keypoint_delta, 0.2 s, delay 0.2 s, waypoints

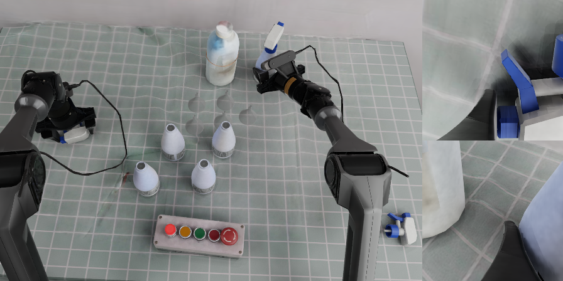R 174 817 629, -45 43 79, 87 1 49, 56. L -322 843 434, -1 100 1, 95 0 30, 74. Camera 861, 3 90 44, 100 -3 0

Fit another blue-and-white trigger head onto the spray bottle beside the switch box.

R500500500481500490518500510 L500482499490500497511500504
